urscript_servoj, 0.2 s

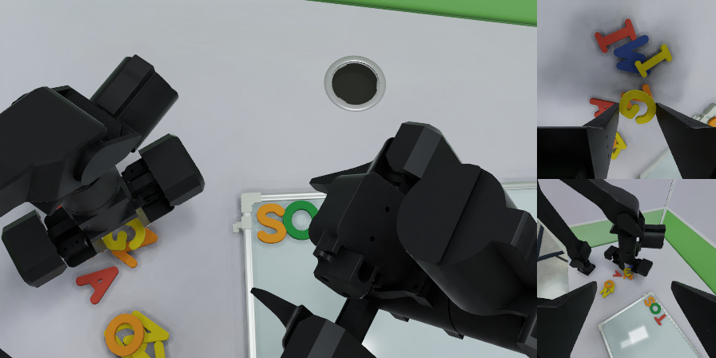R joints 1 69 76 -43 1 1, 120 25 304, 27 76 -60, 94 -35 -1, 86. L joints 22 79 45 -56 3 -67, 178 203 45, -2 -6 -100, 63 -78 3, 38. Camera -49 23 914, 33 4 -94, 13 -99 0
servoj([0.0123, 1.2113, 1.3295, -0.7546, 0.0111, 0.0173]) # right
rq_move(0) # right
servoj([0.3834, 1.3783, 0.7860, -0.9715, 0.0589, -1.1679]) # left
rq_move(143) # left

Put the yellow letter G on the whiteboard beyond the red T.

servoj([0.0144, 1.2072, 1.4285, -0.7606, 0.0137, 0.0151]) # right
servoj([0.1975, 1.5297, 0.9614, -0.9873, 0.0418, -1.1658]) # left
rq_move(164) # left
